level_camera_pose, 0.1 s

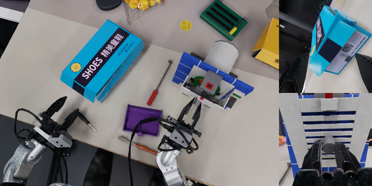R 160 669 159, 49 -24 84, 87 -1 -50, 18. L -209 719 167, 58 11 81, 32 88 -35, 64. Camera 807, 0 96 28, 100 0 0
R540667290549476584587499450018 L448680292558511581532588465064

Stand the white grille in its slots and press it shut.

R541667291549479584586500449000 L448680292558511581532588465065
